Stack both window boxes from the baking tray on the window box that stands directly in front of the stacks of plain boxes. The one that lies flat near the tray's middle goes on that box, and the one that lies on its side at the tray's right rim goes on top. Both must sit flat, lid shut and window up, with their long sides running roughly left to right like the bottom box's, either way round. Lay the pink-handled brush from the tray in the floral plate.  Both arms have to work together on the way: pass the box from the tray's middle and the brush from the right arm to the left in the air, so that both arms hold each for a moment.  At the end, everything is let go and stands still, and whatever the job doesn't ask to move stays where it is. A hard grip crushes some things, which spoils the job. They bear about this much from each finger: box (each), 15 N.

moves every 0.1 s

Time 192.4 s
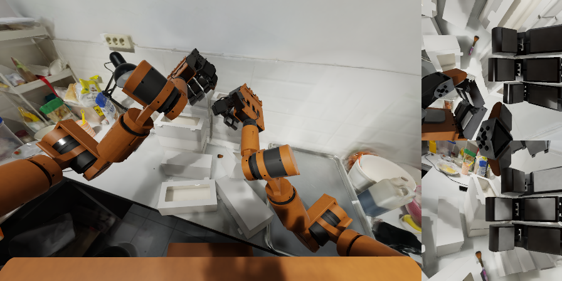C545 R506583374421560510447441439000e574626279 L502565388577563494450566557000e420583310 E500545

hold
hold
hold
R500500499500500500540 L500500500500500500540
R500500500500500500540 L500500499500500500540
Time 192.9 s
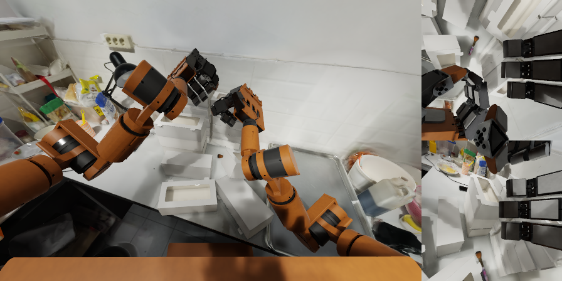C545 R506583374421561510447441439034e574626279 L502565388577563494450566557034e420583310 E500545

R500500500500500500540 L499500500500500500521
R500500500500500500540
R500500500500500500540
R500500500500500500537
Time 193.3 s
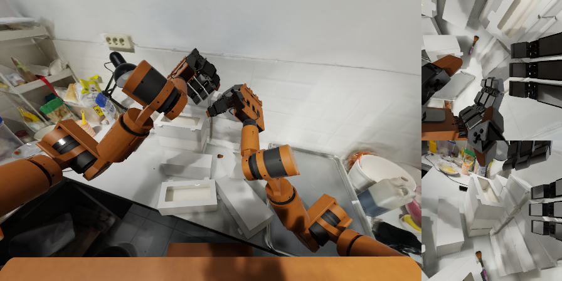C545 R506583374421561510447441439102e574626279 L502565388577563494450566557046e420583310 E500545

R500500500500500500521
R500500500500500500505
hold
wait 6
R500501500e501499502
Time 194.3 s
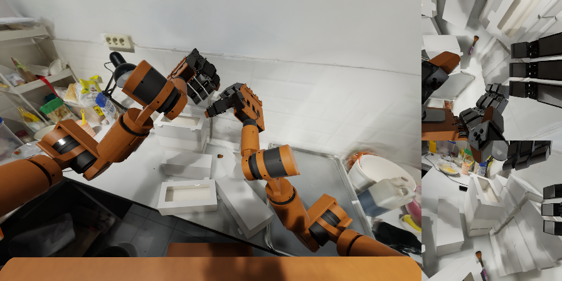C545 R506583374421561510447441439114e575626279 L502565388577563494450566557046e420583310 E500545

R499504500498498499500e506499506
R498507501496495498500e513497512
R497509501495493498500e520496517
R498511499495491498500e525494519
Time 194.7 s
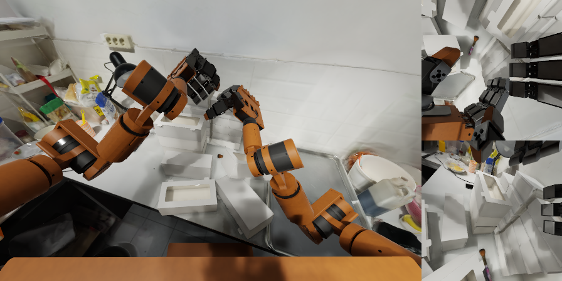C545 R505587375422563500450439438114e580624284 L502565388577563494450566557046e420583310 E500545

R500513497494490497500e530492521
R501513496493490496500e531489522
R502512494493490495500e530487522
R504511491493490495500e530487519
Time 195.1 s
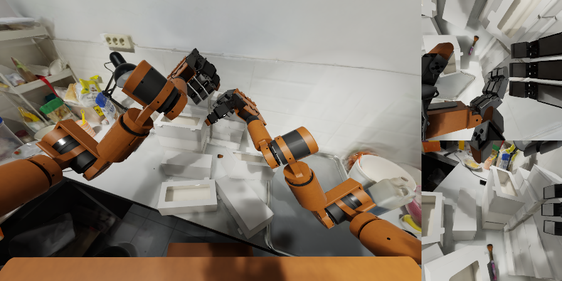C545 R505592372428567482456436438114e592620293 L502565388577563494450566557046e420583310 E500545

R506510490493491496500e527487516
R506508491494492496500e523489513
R505506493496494497500e517491509
R503503496498497499500e511494505
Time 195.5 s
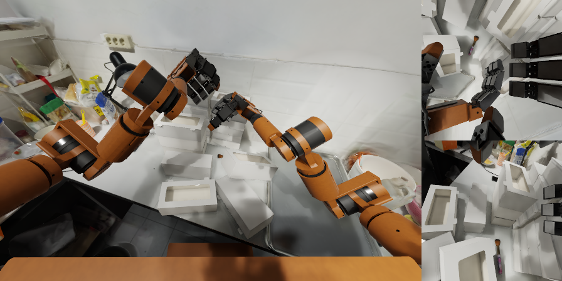C545 R507595369434569470459433438114e601616298 L502565388577563494450566557046e420583310 E500545

R502501498e504497502
hold
hold
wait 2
R500506502497499499500e501499501
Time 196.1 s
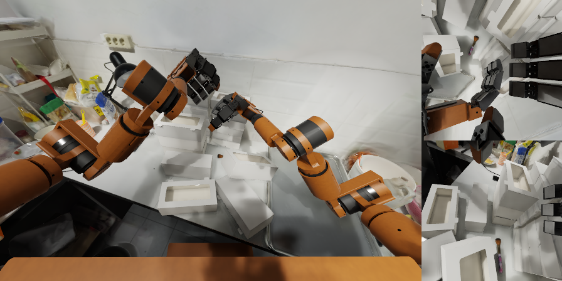C545 R508595368435569469459433438114e602615298 L502565388577563494450566557046e420583310 E500545

R500520507491498500500e502498502
R500534511484496501500e505498502
R501541511479495503500e507497502
R502541511476495506500e508496503
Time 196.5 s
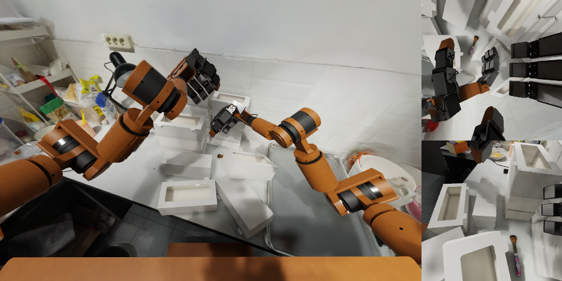C545 R508611372436557448464418455114e604614299 L502565388577563494450566557046e420583310 E500545

R503535509476495509500e508497502
R505524508480496511500e508497501
R505514508484498511500e507498501
R503506505490499507500e504498501
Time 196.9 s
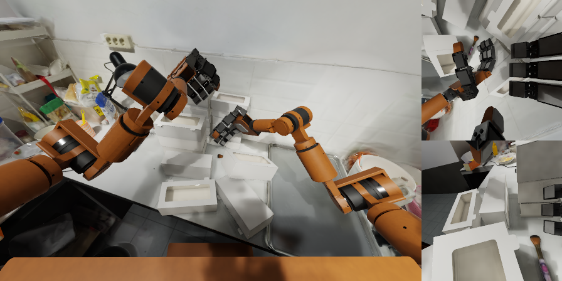C545 R510620376432531433477405479114e607613300 L502565388577563494450566557046e420583310 E500545

R501502502496500503500e502499501
hold
hold
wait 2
R500517500e504506495
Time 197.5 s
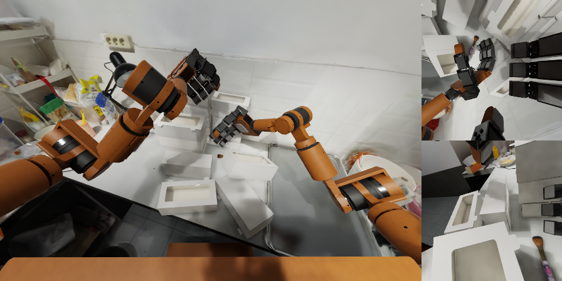C545 R510620377432529433480404480114e608613299 L502565388577563494450566557046e420583310 E500545

R499549497e510516485
R500556494e512518482
R501529495e506509491
R501507499
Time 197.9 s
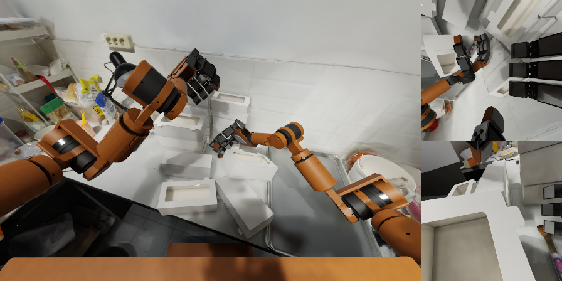C545 R510637375432529433479404481114e611618295 L502565388577563494450566557046e420583310 E500545

hold
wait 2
R500501500
R500502500
R500503500
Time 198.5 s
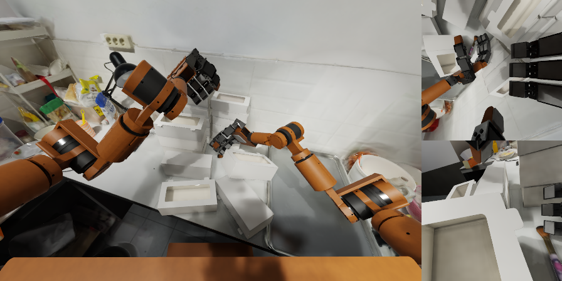C545 R510636375432529433479404480114e611618295 L502565388577563494450566557046e420583310 E500545

R500503500
R500502500501500499500e492506495
R500503500e491507494
R499502499
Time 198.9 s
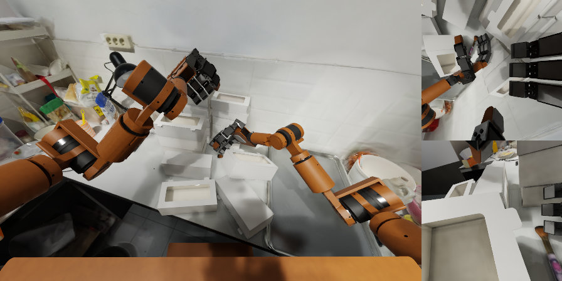C545 R510637375432530433479405479114e609620293 L502565388577563494450566557046e420583310 E500545

R500502499
R500503500
R500503500
R500503500
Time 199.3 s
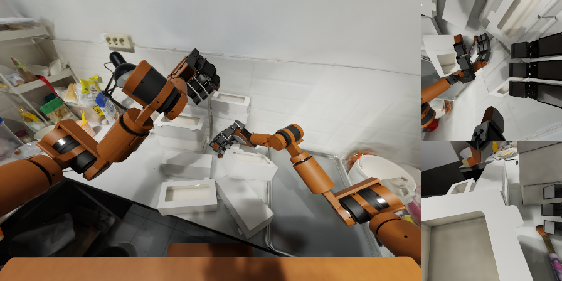C545 R510638375432530433479404479114e609620293 L502565388577563494450566557046e420583310 E500545

R500503500e494504496
R500503500e493505495
R500502500
R500502500
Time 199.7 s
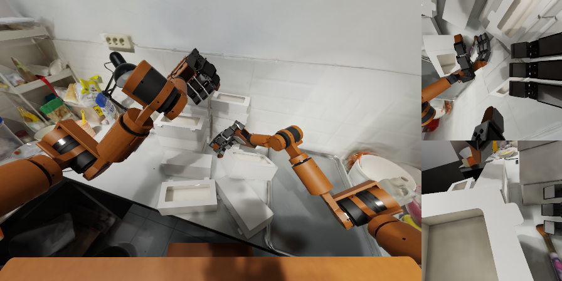C545 R510639375432530433479405479114e607621292 L502565388577563494450566557046e420583310 E500545

R500500500
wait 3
R500502500
R501502501
R503502500
R504502499501501498500
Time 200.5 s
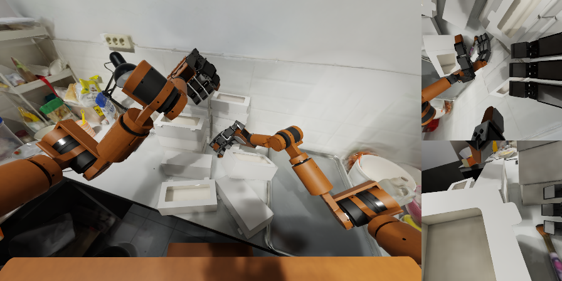C545 R510639375432530433479405479114e607622292 L502565388577563494450566557046e420583310 E500545

R504502499501502497500
R504502500501502497500
R503502500
R503502499501501498500
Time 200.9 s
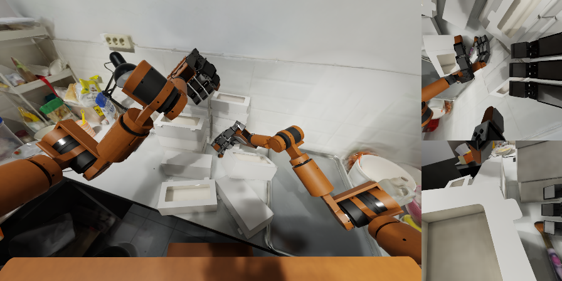C545 R512640375431533435475406478114e608622291 L502565388577563494450566557046e420583310 E500545

R503502499e495503496
R503502499500501498500e494503496
R502502500500501498500
R502501500
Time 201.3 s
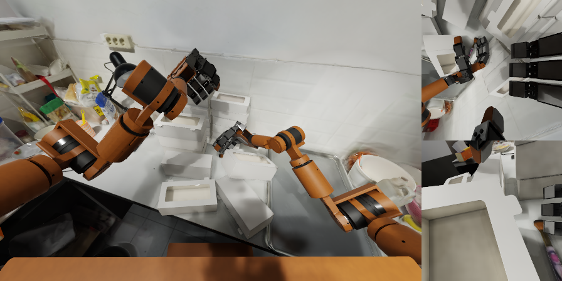C545 R513640375431536437472407477114e607623290 L502565388577563494450566557046e420583310 E500545

R501501499501501499500
R502501499
R502502500500501498500
R502501500
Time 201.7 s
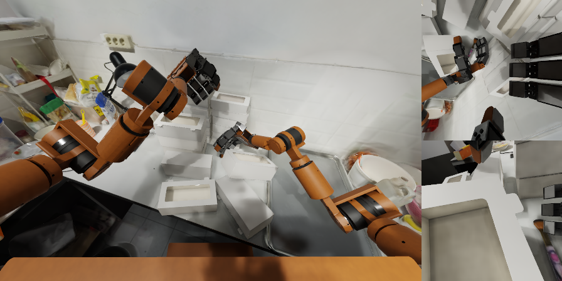C545 R514640375431537438471407477114e607623290 L502565388577563494450566557046e420583310 E500545

R502501500501501498500
R503502500
R503502500500501498500
R502501499
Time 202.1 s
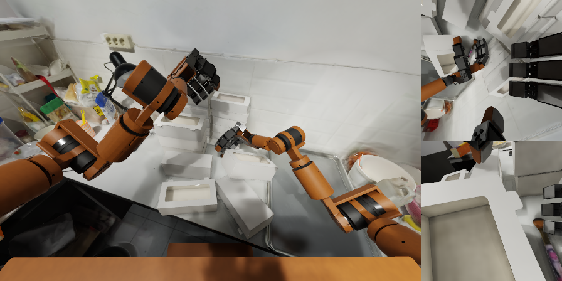C545 R515641375431539439468408477114e607623290 L502565388577563494450566557046e420583310 E500545

hold
hold
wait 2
R500494500
R500487500
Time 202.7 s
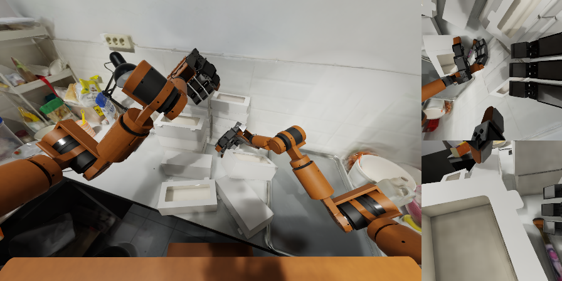C545 R515641375431540439467408477114e607623290 L502565388577563494450566557046e420583310 E500545

R496488501499496504500
R492491502497492508500
R490494502495491511500
R490496502495491511500
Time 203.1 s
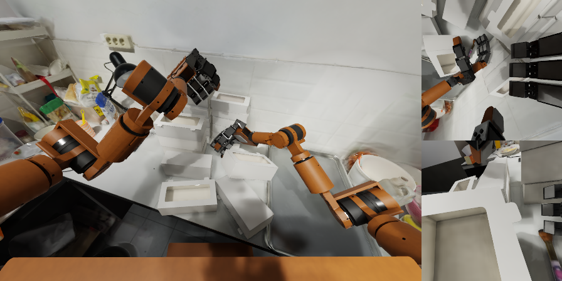C545 R512638375436529429480404479114e607621292 L502565388577563494450566557046e420583310 E500545

R494502502497495506500
R497506501
R500507500e494505494
R500507500e494506494
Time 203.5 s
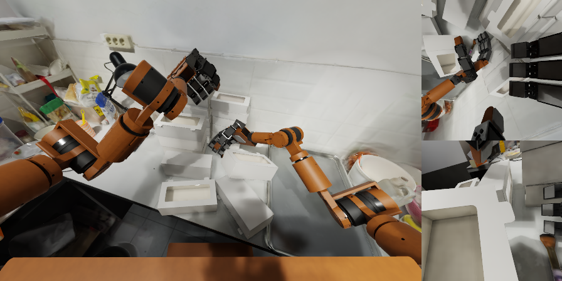C545 R511639376436526427484403480114e606621292 L502565388577563494450566557046e420583310 E500545

R499507500
R500505500
R503502499501501499500
R504502498502501498500
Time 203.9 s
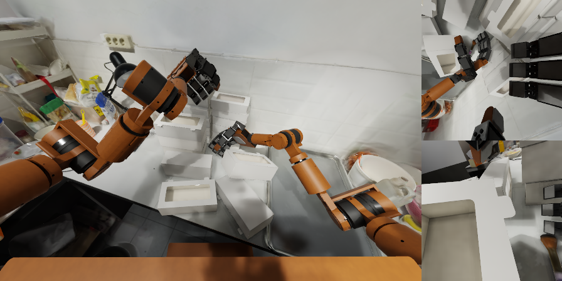C545 R511640375436527428483404479114e606622291 L502565388577563494450566557046e420583310 E500545

R505502498502501498500
R505502499501502498500
R503503498502503496500
R502504498503503494500
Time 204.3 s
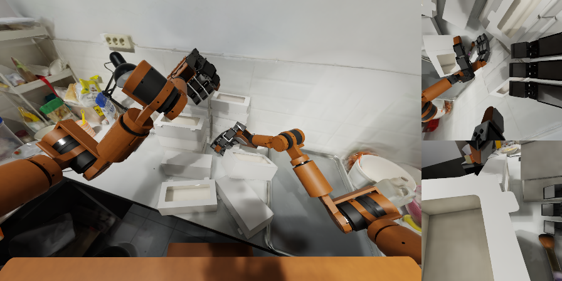C545 R513641375435532431478405477114e606623289 L502565388577563494450566557046e420583310 E500545

R501504499503503494500
R501503499502503495500
R500503499501502496500
R500503500501502496500
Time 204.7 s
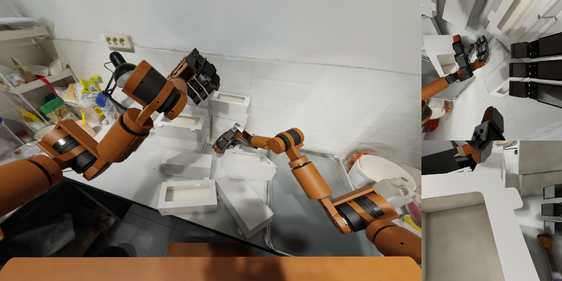C545 R513643374435538434471408475114e605624289 L502565388577563494450566557046e420583310 E500545

R500502500502502496500
R501502500502502496500
R500503500501502496500
R500502500501502497500
